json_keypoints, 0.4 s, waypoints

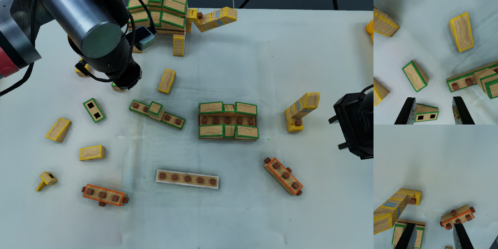R 285 -329 152, 0 0 -100, -98 -18 0, 47. L 434 154 108, 12 -2 -99, -69 -72 -7, 47. Camera 154 0 623, 29 0 -96, 2 -100 1
{"right": {"points": [285.0, -328.7, 271.7, 317.8, -322.6, 151.7, 252.1, -334.4, 151.7]}, "left": {"points": [419.9, 156.9, 226.9, 410.7, 130.5, 105.5, 456.9, 178.5, 110.0]}}

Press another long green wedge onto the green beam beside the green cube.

{"right": {"points": [285.0, -328.8, 271.6, 318.2, -322.6, 151.6, 251.7, -334.5, 151.6]}, "left": {"points": [440.5, 187.7, 192.9, 450.6, 152.7, 73.7, 467.5, 218.1, 75.0]}}
